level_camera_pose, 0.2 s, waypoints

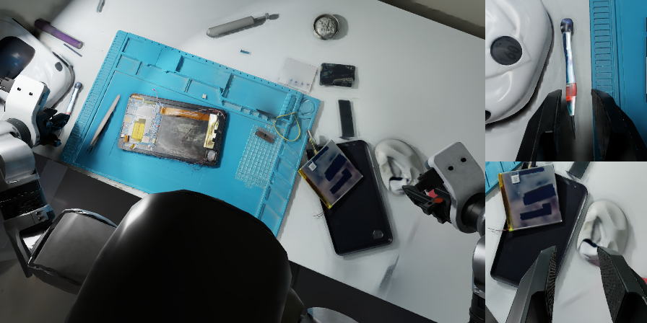R 271 566 56, -27 87 42, 85 1 53, 31. L -347 669 201, 18 83 52, 93 4 -37, 22. Camera 709, 0 99 16, 100 0 0
R568641264473587542585501553031 L413667300518583552593504463022

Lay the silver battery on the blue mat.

R568642264472587542585501553032 L412661301515583554593507464024
